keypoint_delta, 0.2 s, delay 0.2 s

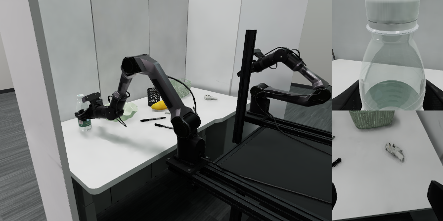R 435 254 1230, -53 54 65, 76 -3 65, 99. L -399 398 997, -83 21 52, 53 0 85, 60. Camera 490, 0 36 93, 100 0 0

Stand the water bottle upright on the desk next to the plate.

R500500500 L497501499477500464522500532
